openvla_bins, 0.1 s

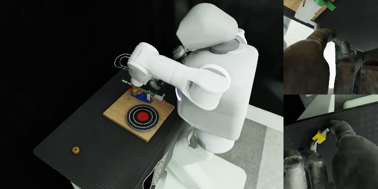R 288 -261 1769, -1 51 86, 100 4 -1, 37, tips -45 -74 198, -42 -119 197, -21 -77 97, -3 -80 91, 17 -87 79. L 120 -55 1372, 22 58 78, 54 -74 40, 21, tips -42 86 193, -41 113 193, -20 80 101, 0 82 92, 19 85 84. Camera 1086, 1 -70 -71

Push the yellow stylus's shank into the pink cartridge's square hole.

128 128 128 128 128 128 90 128 128 128 128 128 128 128 128 128 128 128 128 128 128 128 128 128 128 128 128 128 51 128 128 128 128 128 128 128 128 128 128 128 128 128 128 128
